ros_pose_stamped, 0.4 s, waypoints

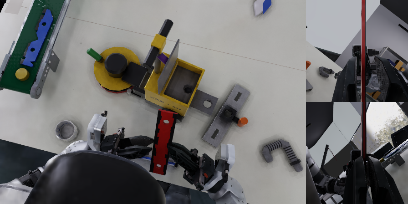R 163 -57 183, 35 84 42, 79 -2 -61, 5. L 158 -6 182, 30 -86 41, -79 1 61, 21. Camera 83 -36 761, 27 7 -96, 24 -97 0
right_pose: {position: {x: 0.1627, y: -0.0569, z: 0.1828}, orientation: {x: -0.525, y: -0.118, z: -0.484, w: 0.690}}
right_gripper: {position: 0.0048}
left_pose: {position: {x: 0.1580, y: -0.0057, z: 0.1820}, orientation: {x: 0.528, y: -0.134, z: 0.466, w: 0.697}}
left_gripper: {position: 0.0210}

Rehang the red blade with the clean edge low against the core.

right_pose: {position: {x: 0.1630, y: -0.0569, z: 0.1829}, orientation: {x: -0.525, y: -0.118, z: -0.484, w: 0.690}}
right_gripper: {position: 0.0000}
left_pose: {position: {x: 0.1636, y: -0.0146, z: 0.1851}, orientation: {x: 0.530, y: -0.134, z: 0.465, w: 0.696}}
left_gripper: {position: 0.0215}
